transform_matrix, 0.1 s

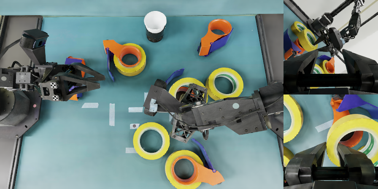R -20 -105 91, 23 3 -97, 91 -37 21, 20. L 27 127 235, -1 -100 -1, -63 0 77, 50. Camera -135 -4 679, 28 4 -96, 1 -100 -4
right matrix: 0.351 0.907 0.233 -0.020 0.930 -0.367 0.027 -0.105 0.110 0.208 -0.972 0.091; gripper: 0.020
left matrix: 0.773 -0.634 -0.009 0.027 -0.012 -0.001 -1.000 0.127 0.634 0.773 -0.008 0.235; gripper: 0.050

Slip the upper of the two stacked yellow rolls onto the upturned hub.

right matrix: 0.348 0.904 0.250 -0.021 0.927 -0.371 0.050 -0.104 0.138 0.214 -0.967 0.079; gripper: 0.000
